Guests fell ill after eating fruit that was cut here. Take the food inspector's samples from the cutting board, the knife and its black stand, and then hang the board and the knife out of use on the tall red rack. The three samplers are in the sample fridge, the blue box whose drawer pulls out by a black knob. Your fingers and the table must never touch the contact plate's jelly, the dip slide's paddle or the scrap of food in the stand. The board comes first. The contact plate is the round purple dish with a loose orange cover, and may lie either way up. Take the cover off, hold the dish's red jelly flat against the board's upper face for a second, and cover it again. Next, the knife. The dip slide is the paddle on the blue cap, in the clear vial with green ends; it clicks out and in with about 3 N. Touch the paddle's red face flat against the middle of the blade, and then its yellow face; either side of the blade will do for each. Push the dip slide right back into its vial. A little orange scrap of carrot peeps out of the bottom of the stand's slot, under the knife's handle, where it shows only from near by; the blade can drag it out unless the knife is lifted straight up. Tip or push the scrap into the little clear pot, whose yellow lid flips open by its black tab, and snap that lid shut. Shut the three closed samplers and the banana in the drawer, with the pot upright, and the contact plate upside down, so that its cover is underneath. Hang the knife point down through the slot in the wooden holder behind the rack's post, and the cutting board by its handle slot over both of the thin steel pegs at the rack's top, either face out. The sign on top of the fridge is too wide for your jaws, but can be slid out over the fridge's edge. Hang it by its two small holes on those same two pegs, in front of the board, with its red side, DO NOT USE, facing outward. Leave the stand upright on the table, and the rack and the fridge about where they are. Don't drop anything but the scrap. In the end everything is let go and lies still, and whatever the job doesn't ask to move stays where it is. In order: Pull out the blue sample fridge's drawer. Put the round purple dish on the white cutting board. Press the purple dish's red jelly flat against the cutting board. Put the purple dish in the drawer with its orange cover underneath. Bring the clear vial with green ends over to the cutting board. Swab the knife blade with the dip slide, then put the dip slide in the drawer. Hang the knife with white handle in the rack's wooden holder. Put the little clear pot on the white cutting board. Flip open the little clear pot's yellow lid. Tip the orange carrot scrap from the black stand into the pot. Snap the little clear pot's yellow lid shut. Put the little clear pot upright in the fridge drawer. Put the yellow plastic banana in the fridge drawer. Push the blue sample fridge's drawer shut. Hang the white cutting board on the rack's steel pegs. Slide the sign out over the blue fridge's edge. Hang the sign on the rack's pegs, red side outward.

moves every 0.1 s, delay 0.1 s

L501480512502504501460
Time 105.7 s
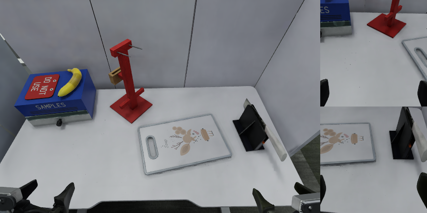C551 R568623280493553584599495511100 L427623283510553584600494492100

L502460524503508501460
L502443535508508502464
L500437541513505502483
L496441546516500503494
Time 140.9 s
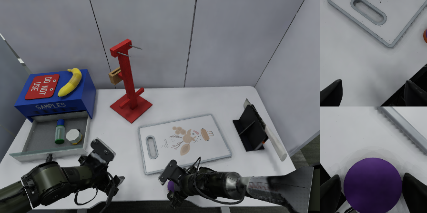C551 R507677294471593520556500583065 L460643297531587538576501436069

hold
hold
hold
R501497500
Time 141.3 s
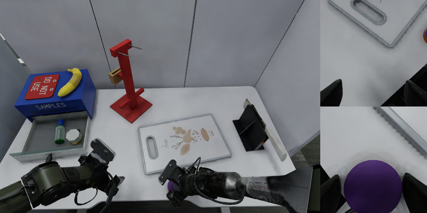C551 R507677294470593520556500583065 L460643297531587538576501436069

R500494500
R500492500
R501489500
R500487500
R499489501
R498492501
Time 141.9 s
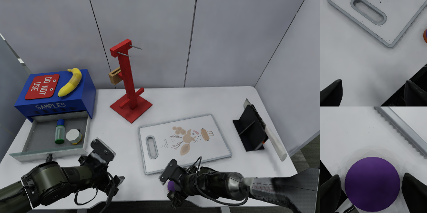C551 R508675294471594520556499583065 L460643297531587538576501436069

R498494501
R498494501
R498494501
R498494501
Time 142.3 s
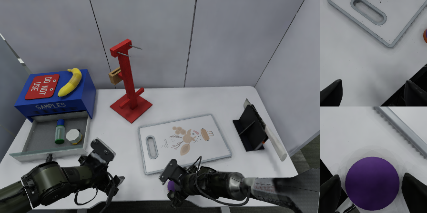C551 R508674294471594520556499583065 L460643297531587538576501436069

R498496501
R499497500
hold
hold
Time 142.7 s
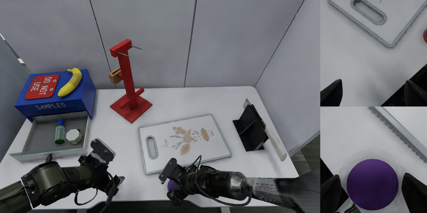C551 R507673294471593520556499583065 L460643297531587538576501436069

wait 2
R500501500
R501502500
R501502500
hold
R501501500500500500495
R501501500500500500495
R501501500500500500492
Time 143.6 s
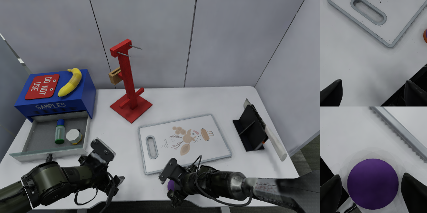C551 R507673294471593520556499583063 L460643297531587538576501436069

R501501500500500500492
R501501500500500500492
R501501500500500500492
R500501500500500500495
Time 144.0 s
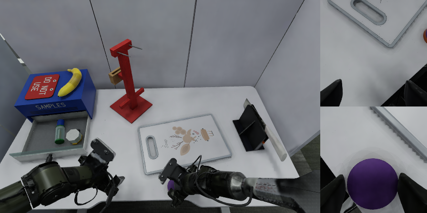C551 R507673294471593520556499583056 L460643297531587538576501436069

R500501500500500500495
R500501500500500500506
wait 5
R501487500
R501473499
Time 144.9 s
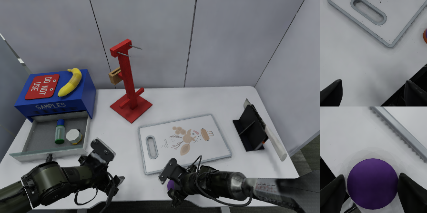C551 R507673294470593520556499583055 L460643297531587538576501436069

R501459511500503500500
R498451524500507500500
R496464537500510500500
R496480543500511500500
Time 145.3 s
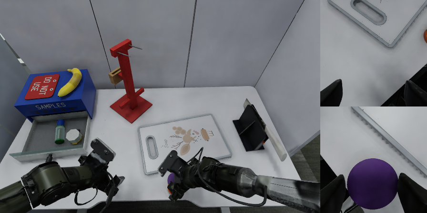C551 R507661300472593522560499580055 L460643297531587538576501436069

R496492545499511500500
R498497531499508499500
R497500531499507499500
R496502535500507500500
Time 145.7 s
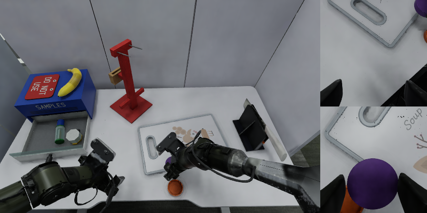C551 R505660311474594524568500574055 L460643297531587538576501436069

R495503541500508501500
R497501531501506501500
R497507521501504501500
R497512514
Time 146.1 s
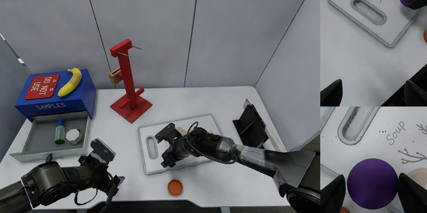C551 R505663320476594525573500569055 L460643297531587538576501436069

R497515513
R497513512
R498509509502502501500
R499508506
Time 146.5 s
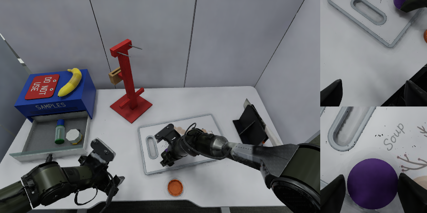C551 R504669323476594526573500568055 L460643297531587538576501436069

R499507504
R499506504
R499505504
R500506504
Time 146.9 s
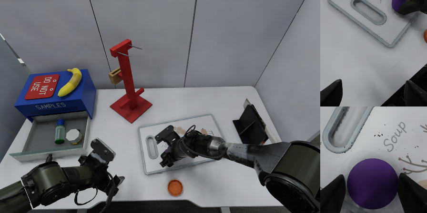C551 R504671324476593527574500567055 L460643297531587538576501436069

R500507503
R501507502
R503507500
R504507499
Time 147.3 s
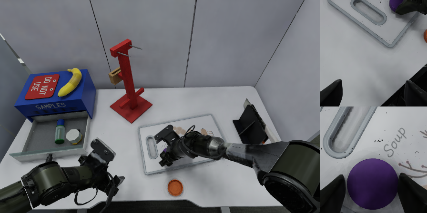C551 R503671325474592528574500567056 L460643297531587538576501436069

R504507499
R504507499
R504507499
R504506499
R504506499
